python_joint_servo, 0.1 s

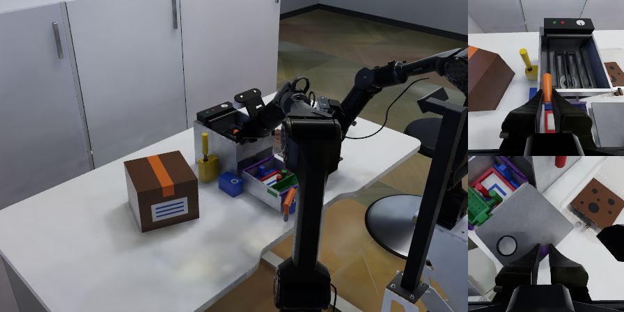R joints 1 87 -52 30 42 -62, 329 -202 80, 34 31 -89, 69 -72 1, 14. L joints -42 101 -85 35 46 -61, 408 38 160, 68 -2 -74, -2 -100 1, 14. Camera -366 801 762, 63 -58 -52, -68 -73 0
right.servo_j([0.023, 1.520, -0.916, 0.532, 0.742, -1.083])
right.gripper.move(0.014)
left.servo_j([-0.742, 1.767, -1.479, 0.609, 0.808, -1.059])
left.gripper.move(0.014)

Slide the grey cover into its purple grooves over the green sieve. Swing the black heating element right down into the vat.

right.servo_j([0.027, 1.515, -0.912, 0.531, 0.731, -1.076])
right.gripper.move(0.000)
left.servo_j([-0.738, 1.796, -1.457, 0.585, 0.789, -1.059])
left.gripper.move(0.009)
